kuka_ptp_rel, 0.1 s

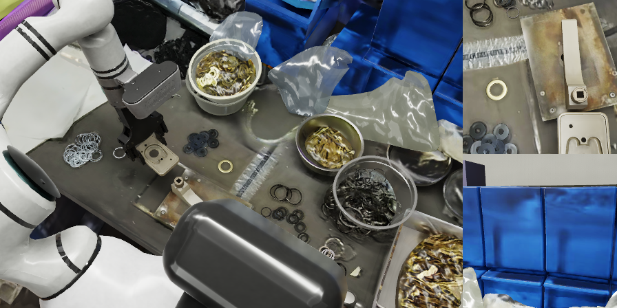R joints -9 122 -56 -105 -103 -59 117, 426 -321 196, 93 25 -25, 27 -96 2, 64. L joints -21 -73 90 86 103 102 -96, 278 326 93, -3 -24 -97, -99 16 -1, 48. Camera -49 -70 919, 42 28 -87, 55 -83 0

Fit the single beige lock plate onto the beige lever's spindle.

L: PTP_REL {A1 0.06, A2 -0.43, A3 0.30, A4 1.70, A5 0.15, A6 -0.03, A7 -1.84}
L: GRIP(4.3)
